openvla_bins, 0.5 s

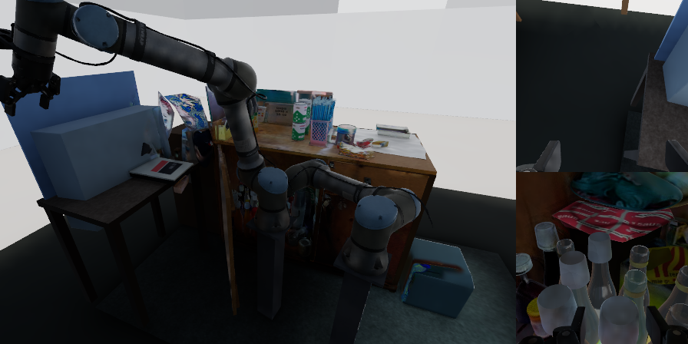R 39 166 1747, -33 2 94, 93 -16 33, 56. L -623 -165 678, -51 74 45, 18 -42 89, 88. Camera 1201, 0 -89 -45

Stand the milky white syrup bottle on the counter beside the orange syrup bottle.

126 128 130 128 127 128 0 128 128 128 128 128 128 255
